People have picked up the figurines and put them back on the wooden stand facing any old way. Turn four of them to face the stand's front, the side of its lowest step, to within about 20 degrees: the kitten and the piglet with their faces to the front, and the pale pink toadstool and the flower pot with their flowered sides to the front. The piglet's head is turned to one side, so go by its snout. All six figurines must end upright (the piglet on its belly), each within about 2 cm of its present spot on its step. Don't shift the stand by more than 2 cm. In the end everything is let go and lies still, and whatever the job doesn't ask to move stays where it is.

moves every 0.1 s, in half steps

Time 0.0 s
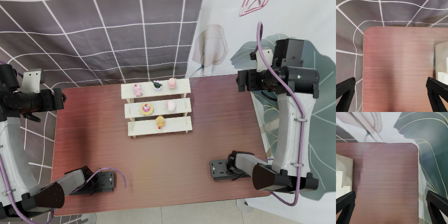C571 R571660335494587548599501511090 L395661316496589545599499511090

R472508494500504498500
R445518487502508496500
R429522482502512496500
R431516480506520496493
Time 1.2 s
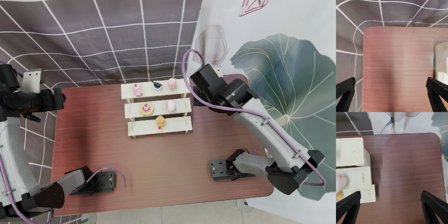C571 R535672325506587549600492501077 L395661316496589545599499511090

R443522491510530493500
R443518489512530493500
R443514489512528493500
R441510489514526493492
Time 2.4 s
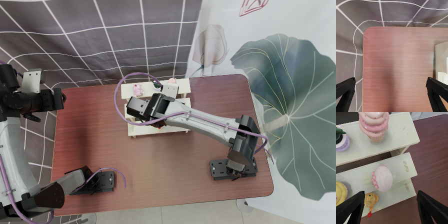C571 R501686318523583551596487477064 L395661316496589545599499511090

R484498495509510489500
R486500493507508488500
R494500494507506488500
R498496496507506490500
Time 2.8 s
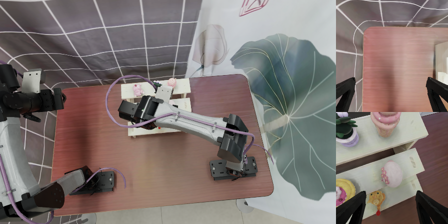C571 R496688317526582551596486474063 L395661316496589545599499511090

R500494498507504490500
R498494498507504488500
R498496498507504488500
R500496498507502488500
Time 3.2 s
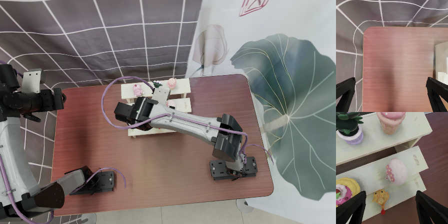C571 R494688317527581552595487472063 L395661316496589545599499511090

R508494498505502488500
R512490499505500488500
R512488501505500490500
R512490501505500490500
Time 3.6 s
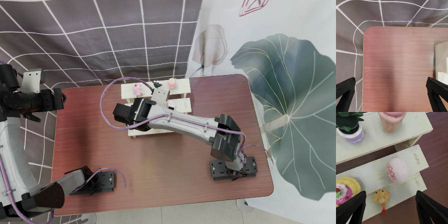C571 R493689317528581551595486471063 L395661316496589545599499511090

R512490501505500490500
R512490501505498488500
R510490501505498490500
R508494500504498492500
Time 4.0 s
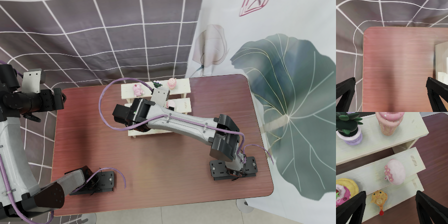C571 R494688317530579553594483471063 L395661316496589545599499511090

R506496500
hold
hold
hold
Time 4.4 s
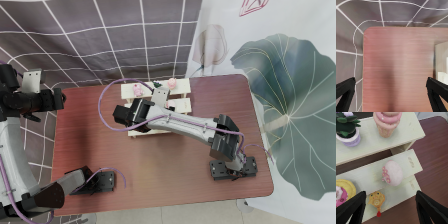C571 R495687317532578554594482471063 L395661316496589545599499511090

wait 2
R507518512496502494500
R515536521489502489500
R515534521491502488500
R519538523491500490500
R519538521492498494500
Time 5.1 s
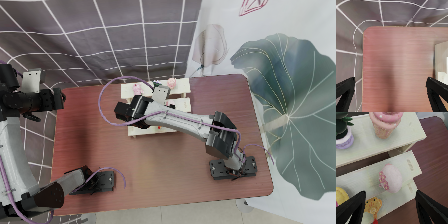C571 R497691319537577552592476470063 L395661316496589545599499511090

R517542519494498496500
R511528515
R507522516
R505518514
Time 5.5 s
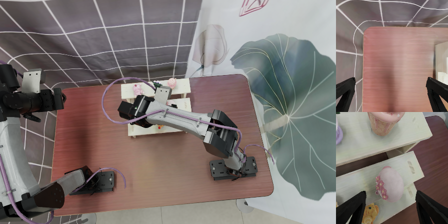C571 R499696321539577550592473471063 L395661316496589545599499511090

R509518516
R509516516
R509514514
R509512514
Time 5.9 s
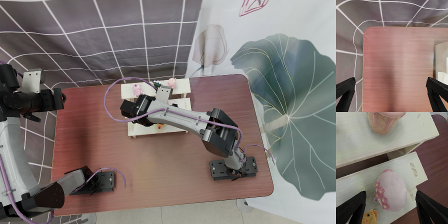C571 R500699323539577550592472472063 L395661316496589545599499511090

R509510514
R507502512
R504498508500500506500
R504494506
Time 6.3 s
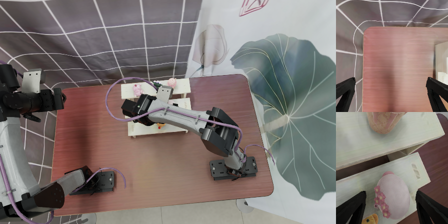C571 R500701324539578550592472472063 L395661316496589545599499511090

R506494504
R506494504
R506494504
R504492504
